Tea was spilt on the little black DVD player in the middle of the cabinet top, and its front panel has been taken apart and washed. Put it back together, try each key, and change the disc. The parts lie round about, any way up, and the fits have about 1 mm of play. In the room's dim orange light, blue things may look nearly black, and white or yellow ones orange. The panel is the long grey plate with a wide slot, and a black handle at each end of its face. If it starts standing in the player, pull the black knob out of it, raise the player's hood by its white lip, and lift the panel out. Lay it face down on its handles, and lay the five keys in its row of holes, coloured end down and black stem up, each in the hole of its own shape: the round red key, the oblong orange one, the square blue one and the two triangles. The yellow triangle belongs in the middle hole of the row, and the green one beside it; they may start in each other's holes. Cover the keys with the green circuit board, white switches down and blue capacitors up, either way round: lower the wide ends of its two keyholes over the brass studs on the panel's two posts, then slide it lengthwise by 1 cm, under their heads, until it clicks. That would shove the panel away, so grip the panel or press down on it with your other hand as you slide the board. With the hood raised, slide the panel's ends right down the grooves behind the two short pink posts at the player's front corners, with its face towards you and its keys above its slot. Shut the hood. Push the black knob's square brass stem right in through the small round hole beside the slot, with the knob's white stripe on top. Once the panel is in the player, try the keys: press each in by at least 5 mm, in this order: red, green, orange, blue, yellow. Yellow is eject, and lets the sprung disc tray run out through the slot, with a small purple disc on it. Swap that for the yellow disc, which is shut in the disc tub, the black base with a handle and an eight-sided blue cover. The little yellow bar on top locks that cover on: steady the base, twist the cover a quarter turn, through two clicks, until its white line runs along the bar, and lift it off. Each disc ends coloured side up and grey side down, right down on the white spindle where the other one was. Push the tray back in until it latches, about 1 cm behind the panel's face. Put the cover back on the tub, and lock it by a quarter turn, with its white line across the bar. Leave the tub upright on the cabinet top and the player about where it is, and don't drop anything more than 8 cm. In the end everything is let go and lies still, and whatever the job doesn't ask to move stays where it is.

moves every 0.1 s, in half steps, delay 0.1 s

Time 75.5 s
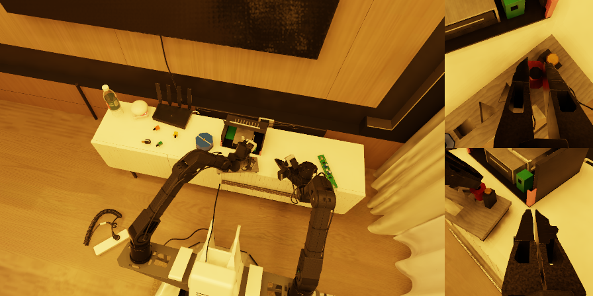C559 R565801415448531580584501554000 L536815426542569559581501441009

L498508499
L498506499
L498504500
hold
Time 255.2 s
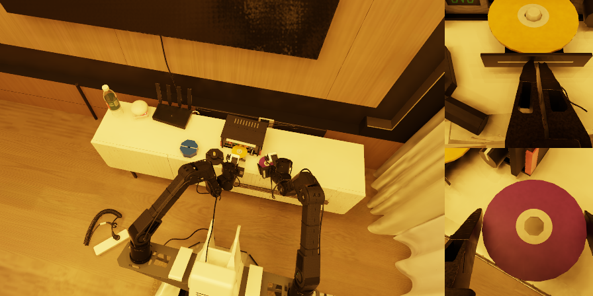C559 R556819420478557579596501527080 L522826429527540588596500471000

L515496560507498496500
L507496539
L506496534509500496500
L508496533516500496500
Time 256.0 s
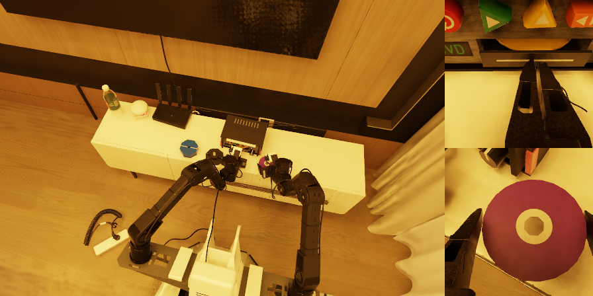C559 R556819420478557579596501527080 L525826443528529592596501470000

L503494520507500496500
L503494520505500497500
L503494520
L503494520
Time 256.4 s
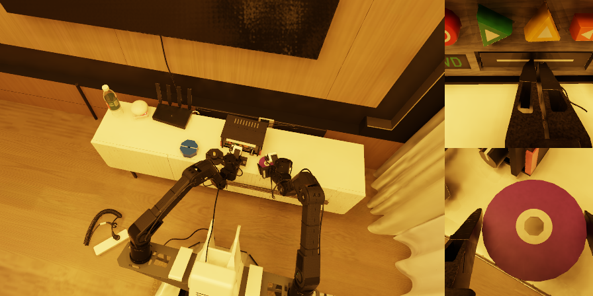C559 R556819420478557579596501527080 L526826446529525593595500470000

L501496512
L499496506
L499496504
L499494504
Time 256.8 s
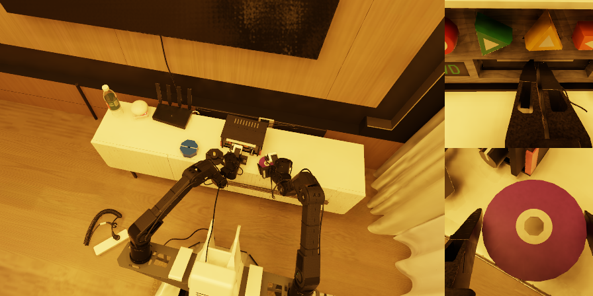C559 R556819420477557579596501527080 L527826447529524593596500470000

L499494504
L499496504
L499496502
hold
hold
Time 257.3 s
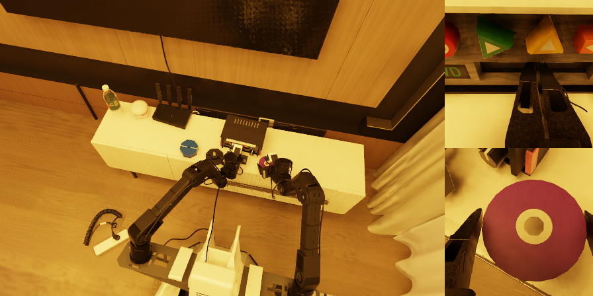C559 R556819420477557579596501527080 L526825448528524593596500471000

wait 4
L500500502
L501498504
L499496480496500501500
L497492455490500502500
L492486434481500505500
L493480421475504506500
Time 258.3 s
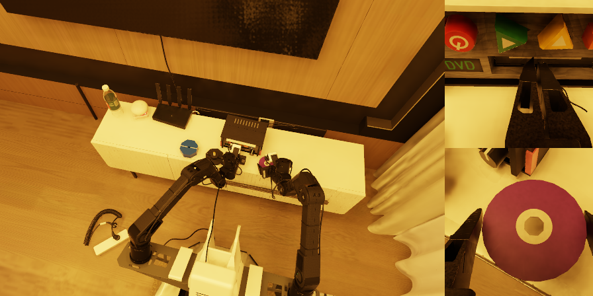C559 R556819420477557579596501527080 L524825445526528592596500473000

L497484445483504504500
L474480469489506507500
L452478479490510509500
L454478487492508508500
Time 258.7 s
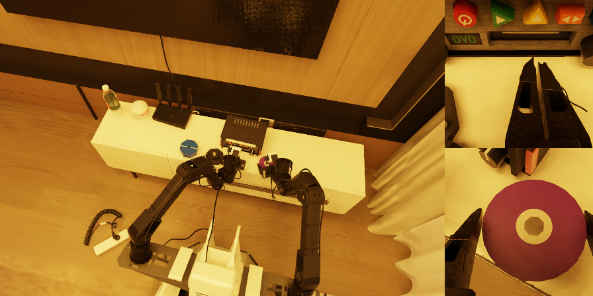C559 R556819420477557579596501527080 L522820435529539587595500469000

R473498507498498500490 L449476500490508509540
R446498513498496499490 L442486500486516512540
R428494517 L427486503485516514540
R421498513500494502490 L422484509484514512540
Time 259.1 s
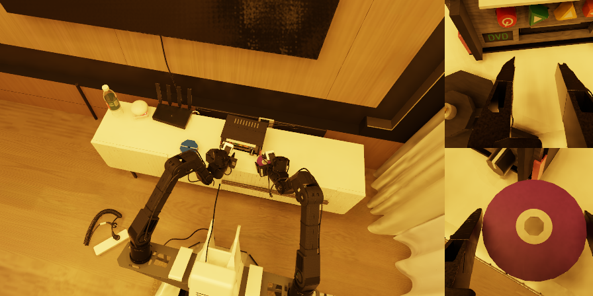C559 R552818422478557579596500527080 L511815435534547582592503460036

R423500512500494502490 L423490506484518512540
R425498514 L423494506485518514540
R423498514498496500490 L421498507485516514527
R421498513498494500490 L423498506486518512512
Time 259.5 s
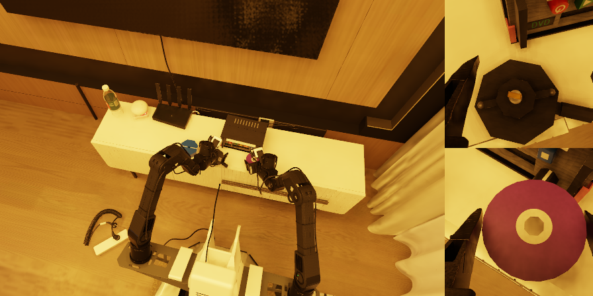C559 R538817425476557578595499530080 L495813437540559570585505447097

R423498512 L422498509486518512500
R425498512500496500490 L422500509486518512500
R423498512500494500490 L422500509486518512500
R425498512 L425498512488516511500
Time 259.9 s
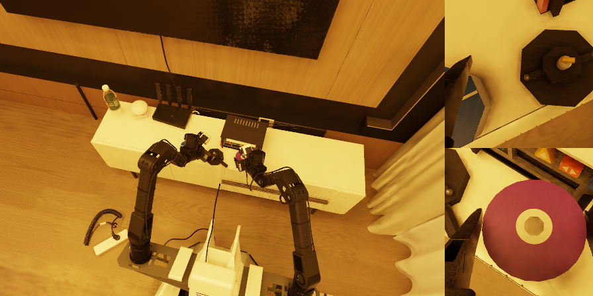C559 R526816428474557578595499532080 L482813437545567559576506436100

R425500514 L425502514488516509500
R425500512500496502490 L425508512485518508500
R422500511499494502490 L423512512486518510500
R427502512498494500490 L425518514488518509500
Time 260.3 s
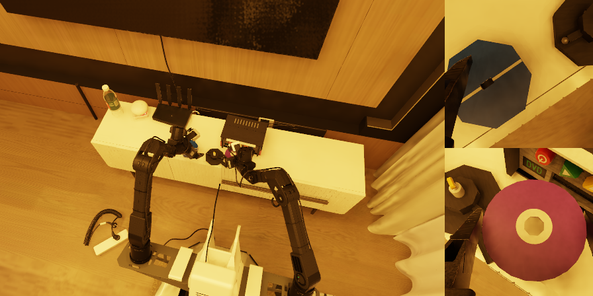C559 R513814431472557578594500534080 L468814438548575546566504425100

R431502513500494500490 L431524513487516507500
R437502511 L436528509487514505500
R452506505500496500490 L455520509491510504500
R458508504 L479510507
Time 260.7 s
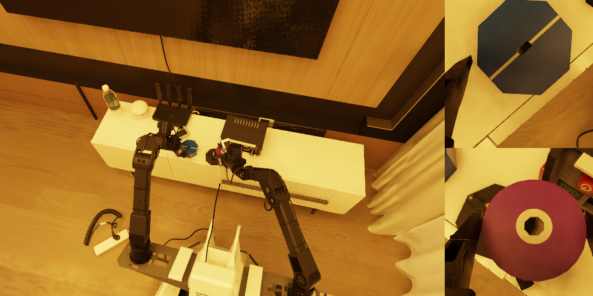C559 R502813434470556577593500536080 L455817440549580534557501418100

R464512503 L497504503
R466510502
R469510501
R475510500 L504502499
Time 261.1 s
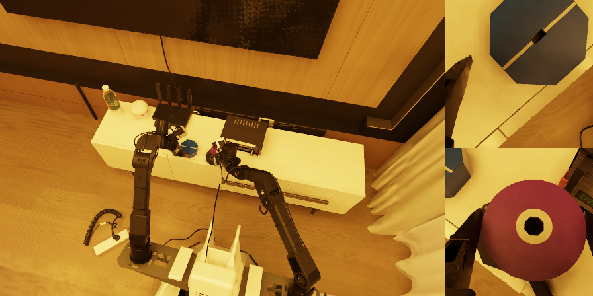C559 R496814435469556577593500537080 L453818441548581534557500418100

R477508499 L504502499
R481508498
R484510500
R487514499
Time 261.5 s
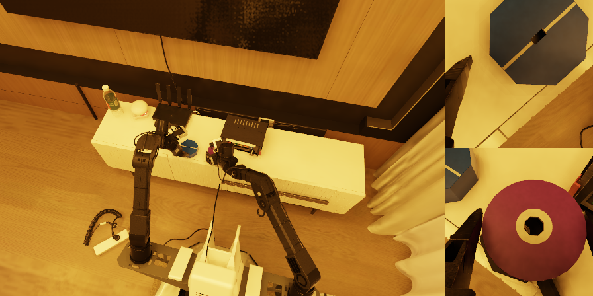C559 R493815436469556577593500538080 L453818441548581533557500418100

R491514498
R493510496
R495504497
hold
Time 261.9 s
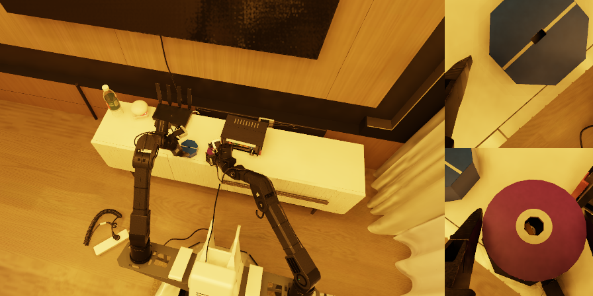C559 R492817436469557576593500538080 L453818441548581533556500417100

hold
hold
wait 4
R500504500 L515510503500502500500
R500508498 L532522505500504500500
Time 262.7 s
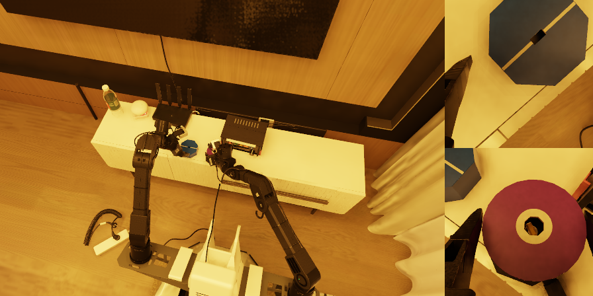C559 R492817436469557576593500538080 L453818441548581533556500417100

R500512498 L533532509
R502510500 L524532513
R502510500 L513522511
R502508500 L510524506
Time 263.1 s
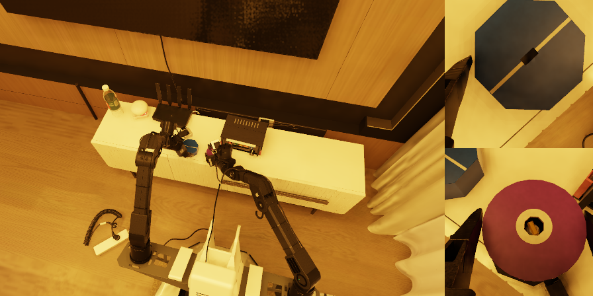C559 R491818435469557576593500538080 L459823443549581532554500416100

R502506500 L510518508
R502506500 L509514510
R502506501 L508512508
R502504501 L506510509
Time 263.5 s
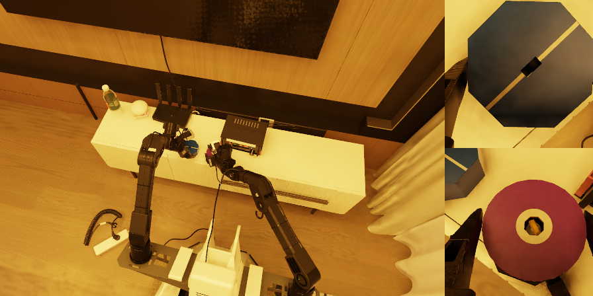C559 R491819435469557576593500538080 L460827443549581531554499416100

R502508500 L506508507
R500506500 L503506505
R500508502 L501502504502498500460
R500510502 L499500504502498500460
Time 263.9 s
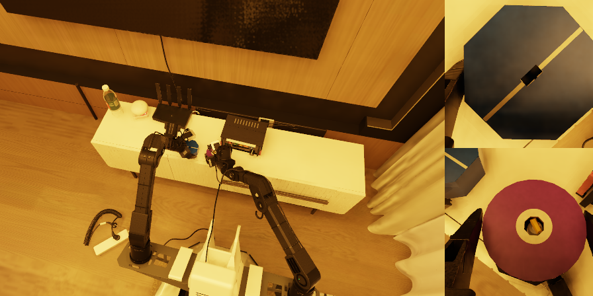C559 R491820435469557576593500538080 L462828444549581531554500416094

R502510501 L499500502500498500460
R502510501 L499498502500498500460
R502508501 L498500500500498500460
R500504502
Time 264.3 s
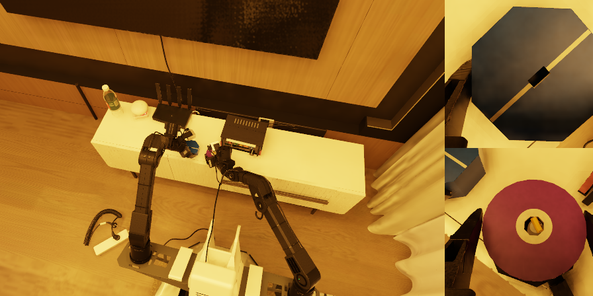C559 R491821435469557576593500538080 L462828444549581532555500416089

hold
hold
hold
hold
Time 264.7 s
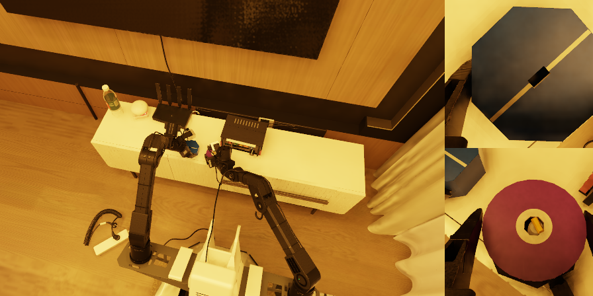C559 R491821435469557576593500538080 L462828445549581532555500416089

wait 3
R504500501
R506500501
R504506499
R501510498
R500510498
R500512498
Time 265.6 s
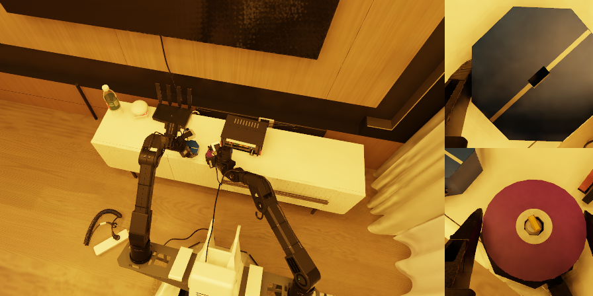C559 R491822435469557576593500538080 L462828445549581533555500416089

R500512500
R500514498
R500514498
R500512500
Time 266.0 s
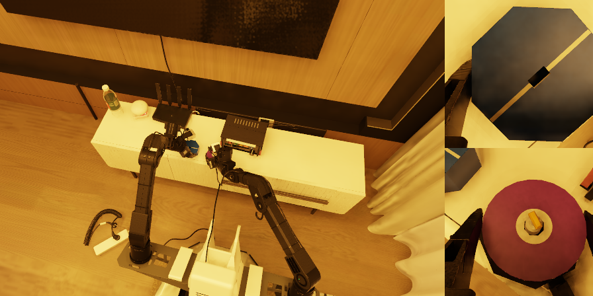C559 R492824435469557576593500538080 L462828445549581533555500416089

R500510500
R500506500
hold
hold
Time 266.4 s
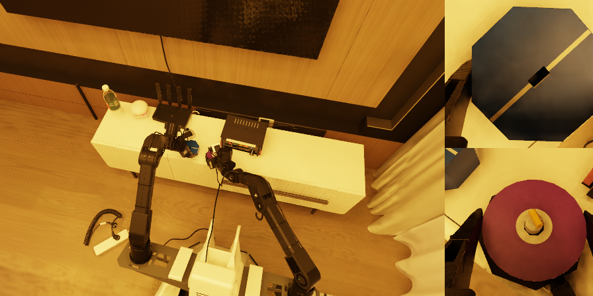C559 R492825435469557576593500538080 L462828445549581533555500416089

R500502498500500500515 L498470500
R500502498500500500515 L497442503
R506478484500500500513 L507420504504504499490
R513458468 L520410506508508498490
